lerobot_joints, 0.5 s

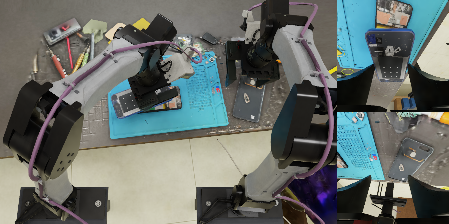R joints -6 106 78 -57 -8 -7, 322 -240 73, 9 14 -99, 4 -99 -13, 86. L joints -34 108 82 -58 10 35, 277 32 74, -3 -19 -98, -93 -35 9, 74. Camera -1 0 852, 29 -4 -96, 0 -100 5
{"right_j1.pos": -5.7, "right_j2.pos": 106.1, "right_j3.pos": 77.8, "right_j4.pos": -57.1, "right_j5.pos": -8.1, "right_j6.pos": -7.1, "right_grip.pos": 99, "left_j1.pos": -34.2, "left_j2.pos": 108.2, "left_j3.pos": 81.7, "left_j4.pos": -58.5, "left_j5.pos": 9.7, "left_j6.pos": 34.5, "left_grip.pos": 86}

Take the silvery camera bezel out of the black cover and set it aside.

{"right_j1.pos": -4.9, "right_j2.pos": 111.3, "right_j3.pos": 76.6, "right_j4.pos": -56.4, "right_j5.pos": -0.2, "right_j6.pos": -16.0, "right_grip.pos": 100, "left_j1.pos": -36.9, "left_j2.pos": 113.9, "left_j3.pos": 83.7, "left_j4.pos": -57.8, "left_j5.pos": 3.9, "left_j6.pos": 45.0, "left_grip.pos": 79}
